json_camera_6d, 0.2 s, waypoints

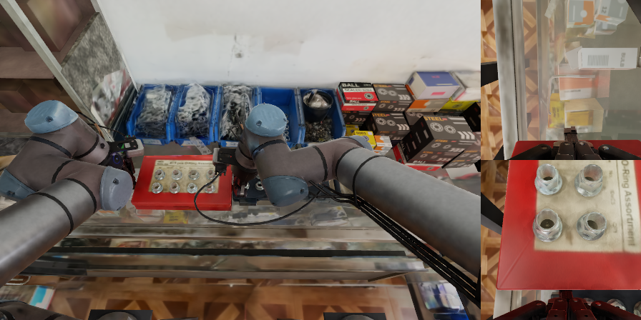R -12 82 725, -21 52 83, 1 -84 54, 0. L -315 76 721, 19 52 83, 0 -85 53, 0. Camera 759, 1 -54 -84
{"right": {"position": [-0.012, 0.082, 0.725], "rotation": [-0.978, -0.117, -0.171, 0.008, -0.844, 0.536], "gripper": 0.000}, "left": {"position": [-0.315, 0.076, 0.721], "rotation": [-0.983, 0.096, 0.159, 0.004, -0.847, 0.531], "gripper": 0.000}}

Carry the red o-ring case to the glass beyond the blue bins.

{"right": {"position": [0.010, 0.082, 0.722], "rotation": [-0.976, -0.122, -0.183, 0.005, -0.844, 0.537], "gripper": 0.000}, "left": {"position": [-0.287, 0.076, 0.721], "rotation": [-0.981, 0.097, 0.168, 0.008, -0.847, 0.532], "gripper": 0.000}}
